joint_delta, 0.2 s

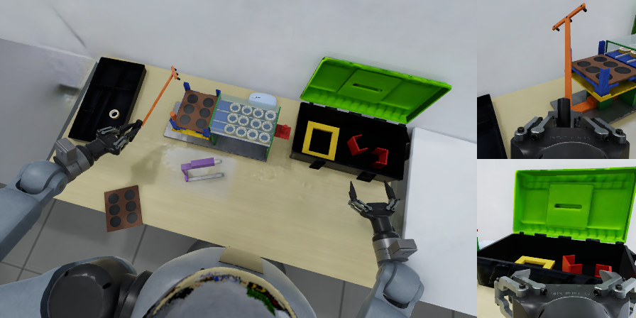R joints -93 76 59 117 18 -12 -35, 419 -331 117, 93 27 -26, 28 -96 0, 103. L joints 142 -27 -82 -110 -59 -7 22, 399 423 142, 82 -37 -44, -45 -89 -8, 20. Camera 124 8 948, 30 8 -95, 25 -97 0

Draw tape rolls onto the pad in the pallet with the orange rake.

L497528464535556484537480
